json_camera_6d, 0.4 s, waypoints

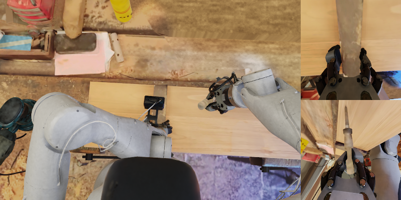R 200 5 1009, -37 12 92, 31 95 0, 13. L 28 84 1102, 7 -24 97, 100 7 -6, 54. Camera 1194, 0 -17 -99
{"right": {"position": [0.200, 0.005, 1.009], "rotation": [0.878, -0.287, 0.384, 0.311, 0.951, 0.001], "gripper": 0.013}, "left": {"position": [0.028, 0.084, 1.102], "rotation": [0.050, -0.968, -0.247, 0.996, 0.067, -0.060], "gripper": 0.054}}

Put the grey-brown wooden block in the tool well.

{"right": {"position": [0.218, -0.036, 1.032], "rotation": [0.923, -0.343, 0.174, 0.351, 0.936, -0.018], "gripper": 0.000}, "left": {"position": [0.028, 0.084, 1.102], "rotation": [0.052, -0.968, -0.247, 0.996, 0.068, -0.060], "gripper": 0.013}}
